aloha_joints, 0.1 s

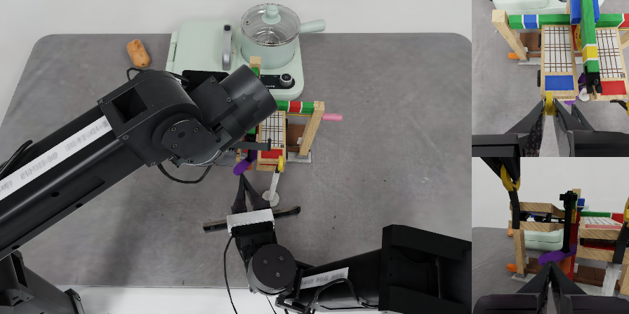R joints 73 102 29 80 59 -6, 252 -9 159, 98 20 0, 20 -98 1, 0. L joints -57 98 109 -79 -22 -48, 268 38 258, 49 -5 -87, -8 -100 1, 6. Camera -2 -1 702, 49 1 -87, 1 -100 0
[-0.989, 1.713, 1.895, -1.382, -0.391, -0.830, 0.06, 1.266, 1.780, 0.501, 1.396, 1.036, -0.112, 0.00]

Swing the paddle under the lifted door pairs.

[-0.990, 1.710, 1.894, -1.373, -0.380, -0.825, 0.00, 1.256, 1.813, 0.559, 1.373, 1.035, -0.107, 0.00]
